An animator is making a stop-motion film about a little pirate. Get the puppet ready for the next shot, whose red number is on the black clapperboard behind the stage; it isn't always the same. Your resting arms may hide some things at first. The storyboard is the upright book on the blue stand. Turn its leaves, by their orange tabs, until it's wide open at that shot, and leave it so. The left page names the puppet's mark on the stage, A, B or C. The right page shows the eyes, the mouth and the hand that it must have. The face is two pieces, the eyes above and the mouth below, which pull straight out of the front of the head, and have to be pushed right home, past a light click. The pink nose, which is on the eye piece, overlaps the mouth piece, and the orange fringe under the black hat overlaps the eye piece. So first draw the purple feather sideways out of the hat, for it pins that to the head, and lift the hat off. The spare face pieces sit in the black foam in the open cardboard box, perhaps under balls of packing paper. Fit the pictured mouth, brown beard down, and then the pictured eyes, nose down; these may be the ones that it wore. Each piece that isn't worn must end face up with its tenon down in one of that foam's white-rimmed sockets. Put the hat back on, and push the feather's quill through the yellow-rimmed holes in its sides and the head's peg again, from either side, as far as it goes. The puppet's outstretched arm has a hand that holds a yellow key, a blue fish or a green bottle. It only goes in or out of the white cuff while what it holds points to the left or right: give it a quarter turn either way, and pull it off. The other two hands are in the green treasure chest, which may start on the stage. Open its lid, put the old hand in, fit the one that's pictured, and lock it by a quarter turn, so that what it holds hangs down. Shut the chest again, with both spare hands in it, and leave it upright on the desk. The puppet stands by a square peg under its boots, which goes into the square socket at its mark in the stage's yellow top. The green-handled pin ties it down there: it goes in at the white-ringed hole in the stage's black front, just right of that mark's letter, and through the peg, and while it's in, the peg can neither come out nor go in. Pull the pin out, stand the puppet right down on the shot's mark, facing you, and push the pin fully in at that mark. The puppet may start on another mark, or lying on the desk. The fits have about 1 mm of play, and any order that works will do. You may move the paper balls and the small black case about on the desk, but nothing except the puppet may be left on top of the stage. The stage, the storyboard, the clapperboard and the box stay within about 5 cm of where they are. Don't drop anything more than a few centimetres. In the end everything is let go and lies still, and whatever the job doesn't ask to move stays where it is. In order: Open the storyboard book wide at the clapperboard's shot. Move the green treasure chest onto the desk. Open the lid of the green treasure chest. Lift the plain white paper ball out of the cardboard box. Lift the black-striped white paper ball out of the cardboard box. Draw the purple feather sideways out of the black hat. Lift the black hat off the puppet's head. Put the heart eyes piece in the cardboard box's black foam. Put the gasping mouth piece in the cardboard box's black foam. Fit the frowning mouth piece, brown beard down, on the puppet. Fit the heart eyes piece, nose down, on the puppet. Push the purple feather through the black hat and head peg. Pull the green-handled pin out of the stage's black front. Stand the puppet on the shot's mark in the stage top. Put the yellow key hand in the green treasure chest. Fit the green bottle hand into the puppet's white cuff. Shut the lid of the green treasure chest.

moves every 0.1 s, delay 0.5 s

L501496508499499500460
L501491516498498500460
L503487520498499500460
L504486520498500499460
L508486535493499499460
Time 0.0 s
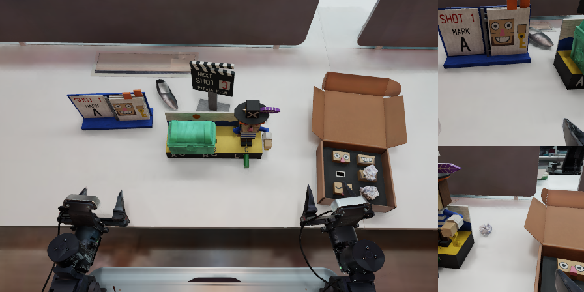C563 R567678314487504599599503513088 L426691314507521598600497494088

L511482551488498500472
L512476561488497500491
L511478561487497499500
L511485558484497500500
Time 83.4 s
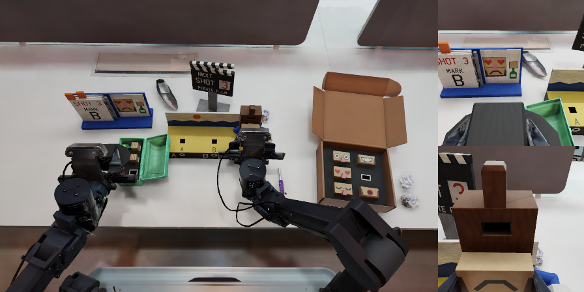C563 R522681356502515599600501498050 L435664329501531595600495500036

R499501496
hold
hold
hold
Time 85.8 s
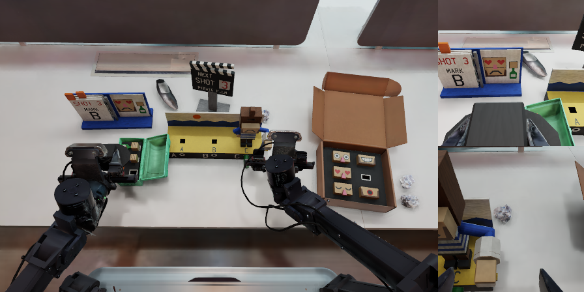C563 R540683345503547588600502496064 L435664329501531595600495500036

R548514480465499504500
R548512480465498504500
R547513480466498504500
R545514479467499505500
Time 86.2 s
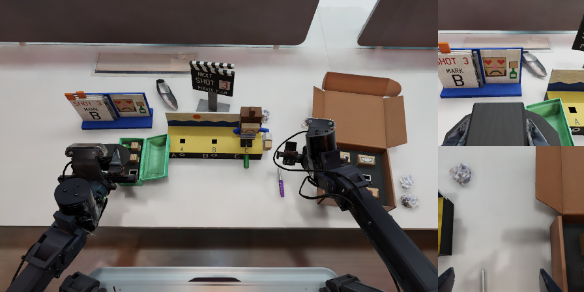C563 R558684342504573568599504490064 L435664329501531595600495500036

R529523482476499504500
R514530486486498503500
R502520493494498502500
R500508497497499501500
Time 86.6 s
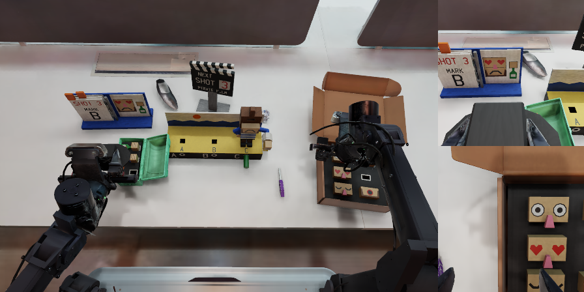C563 R581688338501596527599503485064 L435664329501531595600495500036

hold
R500500498
R500500498
R499500497
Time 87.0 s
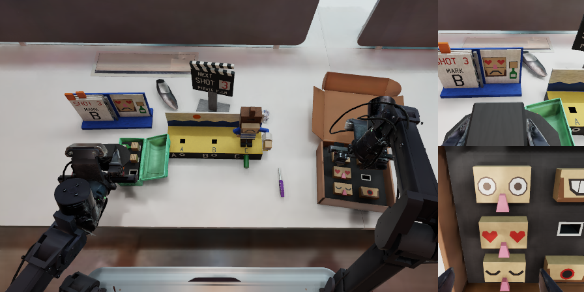C563 R592695333498600502599502485064 L435664329501531595600495500036

R499501497
hold
hold
hold
hold
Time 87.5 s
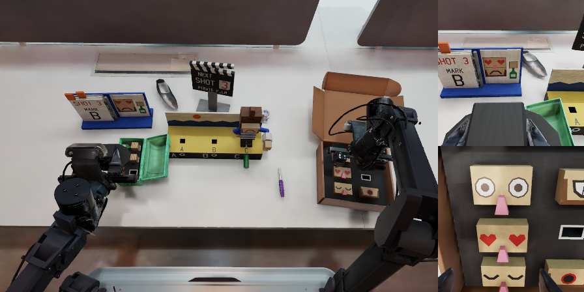C563 R592697333498600500599502486064 L435664329501531595600495500036

hold
R501508504502500500500
R503517507503499499500
R503522507502499498500
R502522506
R502522502
R501522499499499498500
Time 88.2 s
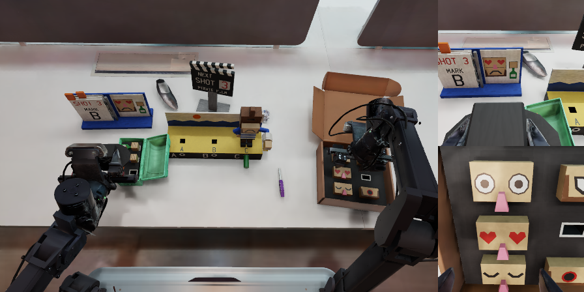C563 R592698333497600499599503486064 L435664329501531595600495500036

R501513500
R501505501
R501500501501500499460
R501500501501500499460
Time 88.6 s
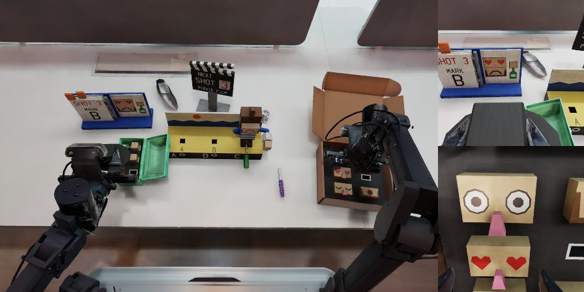C563 R592706334498600501599502486064 L435664329501531595600495500036

R501500500501500499460
R501500500501500499460
R501500500500500499460
hold
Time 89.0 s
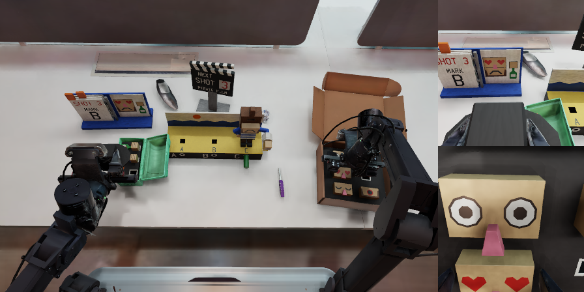C563 R592710334498600499599502487057 L435664329501531595600495500036

hold
hold
hold
hold
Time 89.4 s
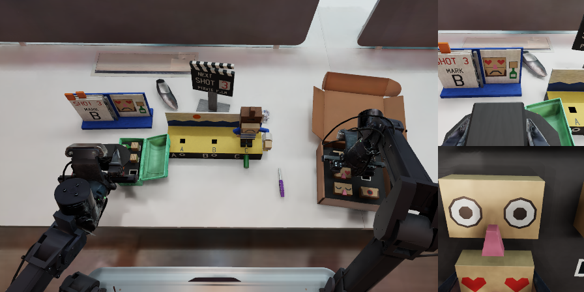C563 R592710334498600500599502487050 L435664329501531595600495500036

R500492498499500500490
R499484495498500500490
R499477497
R499474500500500501490
R492470501506500500490
R484465502510500500490
R467462504520499500490
R454464505527499500490
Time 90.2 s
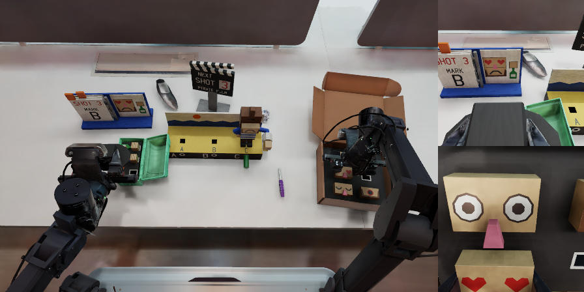C563 R593707333499600499599500487050 L435664329501531595600495500036

R448467508531498499490
R449470511533499499490
R451474511533500499490
R451474512534500500490
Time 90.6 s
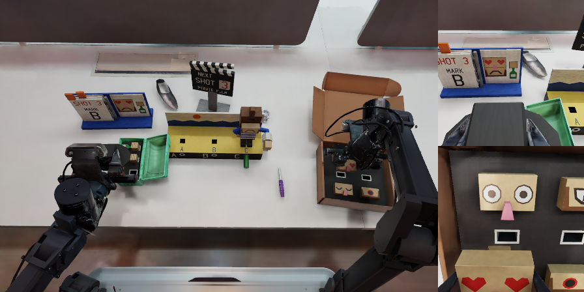C563 R589696334502600508599499488050 L435664329501531595600495500036

R451475513534500500490
R451475513535501500490
R451476512535501500490
R451476511536501500490
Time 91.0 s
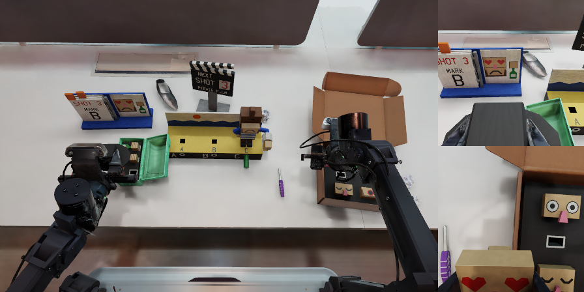C563 R573686334503592540600500493050 L435664329501531595600495500036

R462477510531502501490
R473478510526503502490
R478482508522502502490
R476486505520500501490
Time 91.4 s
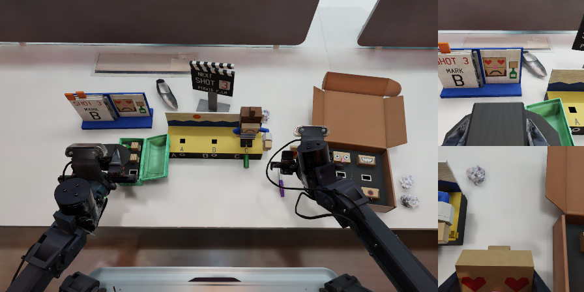C563 R551679336504565576600498497050 L435664329501531595600495500036

R475489505518499501490
R476491507517499502490
R476492507516498502490
R475492506516497501490
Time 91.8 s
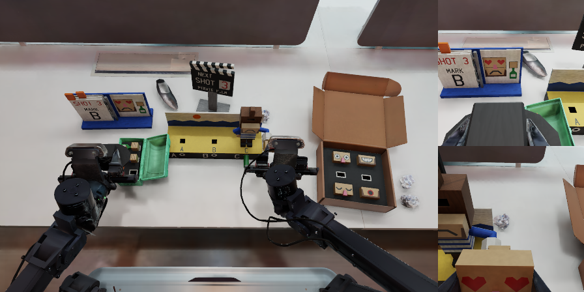C563 R537674339505535594600498495050 L435664329501531595600495500036

R483494515511497501490
R491496525507498500490
R495495519504499501490
R495494508503498501490
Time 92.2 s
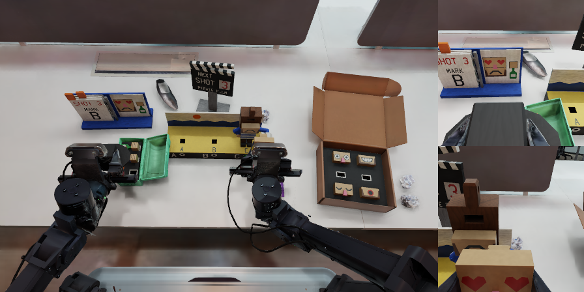C563 R528673341504516599600498496050 L435664329501531595600495500036

R495493502502498502490
R495494501502498502490
R496495501502498502490
R496495501502498501490
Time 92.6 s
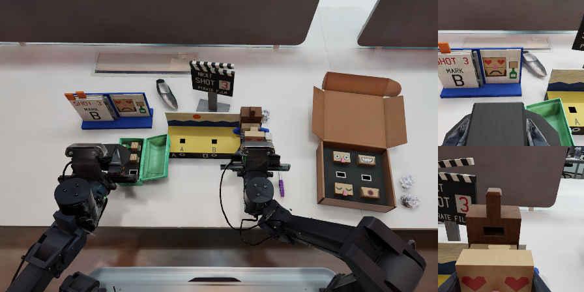C563 R523675347503506600600497497050 L435664329501531595600495500036

R496496501
R498498501
hold
hold
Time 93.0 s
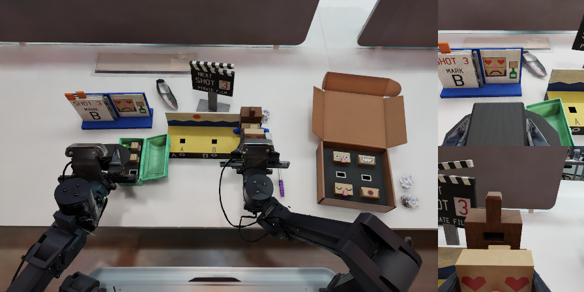C563 R523674348503505600600497497050 L435664329501531595600495500036

hold
hold
R499501506499499501490
R497503511497499502490
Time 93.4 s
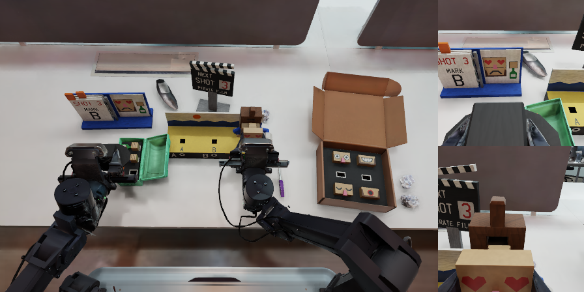C563 R522673348502504600600498498050 L435664329501531595600495500036

R498503512498499502490
R501503511
R501502510
R501501511500501501490
R501501507
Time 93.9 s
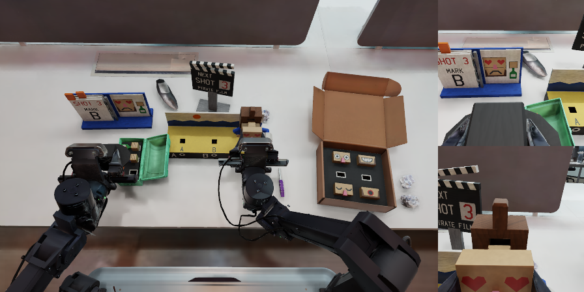C563 R522673348501503600600498499050 L435664329501531595600495500036

R501501503
hold
hold
R500501505
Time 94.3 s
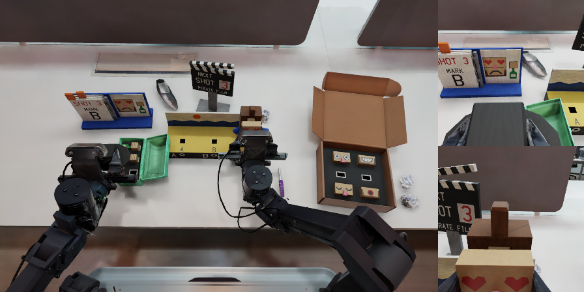C563 R522674353501505600600499499050 L435664329501531595600495500036

R500501509501499500490
R500501511
R501501511500500500490
R500501507
R500501503
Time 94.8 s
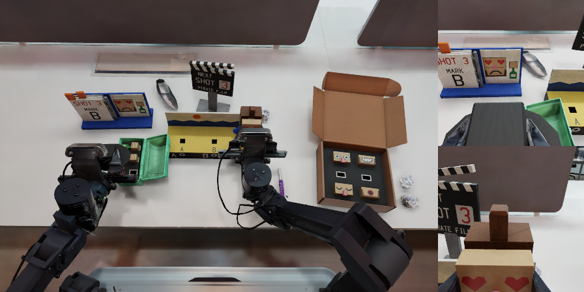C563 R522674355502505600600499498050 L435664329501531595600495500036

R499502499500499499490
R499503495501500499490
R499502496
R501501498
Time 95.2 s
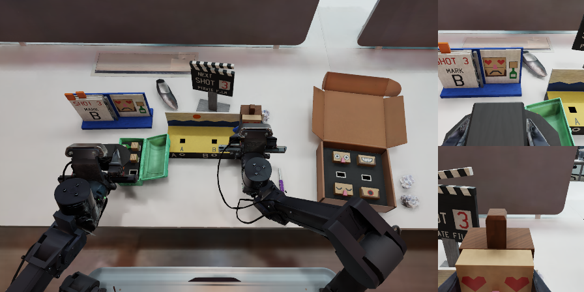C563 R522674358501504600600500499050 L435664329501531595600495500036

R501501499
R500502499
R500502499
R501501499
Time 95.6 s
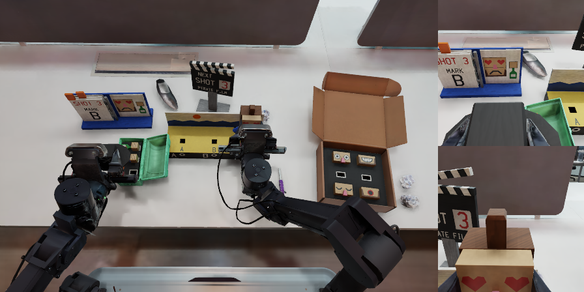C563 R522674358502503600600500498050 L435664329501531595600495500036

R501501499
hold
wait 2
R500501499500500500514 L516497506
R500501499500500500511 L533494511
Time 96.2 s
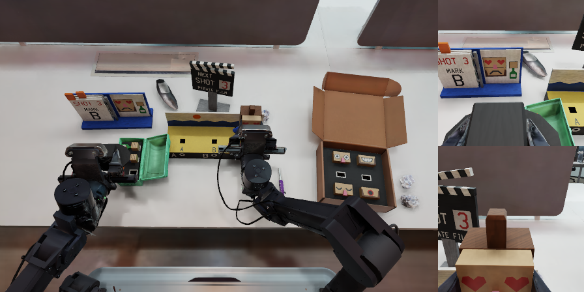C563 R522674358502502600600500498050 L435664329501531595600495500036

R500501487499500500508 L549488517
R500500474 L555483521503498499500
R507508466494500501468 L559482523503497498500
R515516466489500502468 L559483522502497498500
R525531464481500502482 L559483521502497498500
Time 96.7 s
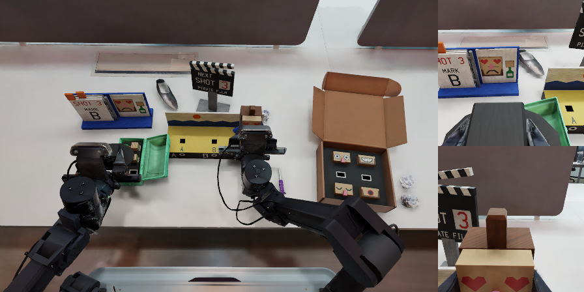C563 R522674357502502600600500498055 L440664330503532595600497498036

R529542461476499501500 L559484521501497499500
R530548459472499501500 L559486521501497499500
R530549459471498501500 L559488521
R531549458471499501500 L550490518
